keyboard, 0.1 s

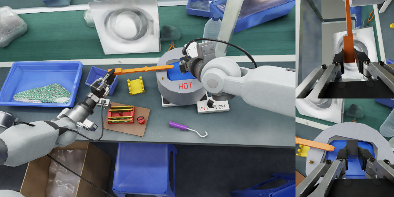R 60 669 487, -20 71 67, 96 1 28, 22. L -226 685 471, 54 0 84, 0 100 0, 20. Camera 850, -11 89 45, 99 12 0

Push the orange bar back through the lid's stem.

R> a3 s1 x22 L> f1 x20
